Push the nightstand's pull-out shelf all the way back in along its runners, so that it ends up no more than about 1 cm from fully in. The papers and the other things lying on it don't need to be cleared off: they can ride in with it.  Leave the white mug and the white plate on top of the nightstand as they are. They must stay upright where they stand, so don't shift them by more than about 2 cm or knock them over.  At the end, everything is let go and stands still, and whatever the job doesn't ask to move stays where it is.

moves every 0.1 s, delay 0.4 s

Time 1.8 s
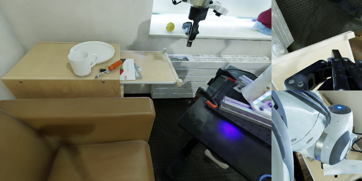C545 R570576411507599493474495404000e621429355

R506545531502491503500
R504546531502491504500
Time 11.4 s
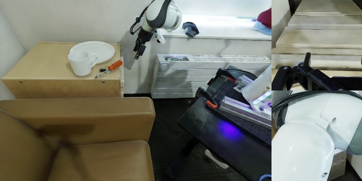C545 R502608432466594498508500400088e589465397

done
